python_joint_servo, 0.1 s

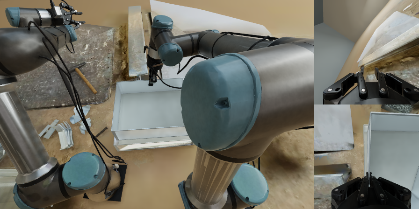R joints 108 -79 105 -116 -78 -79, 447 89 160, -7 20 -98, -99 -14 4, 4. L joints 113 -53 77 -166 -143 -90, 769 503 324, 74 -55 -38, -58 -25 -78, 41. Camera -111 -8 766, 58 7 -81, 8 -100 -3
right.servo_j([1.887, -1.379, 1.829, -2.022, -1.355, -1.386])
right.gripper.move(0.004)
left.servo_j([1.978, -0.920, 1.350, -2.892, -2.496, -1.570])
left.gripper.move(0.041)

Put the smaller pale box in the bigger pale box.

right.servo_j([1.886, -1.363, 1.857, -2.061, -1.355, -1.387])
right.gripper.move(0.000)
left.gripper.move(0.042)
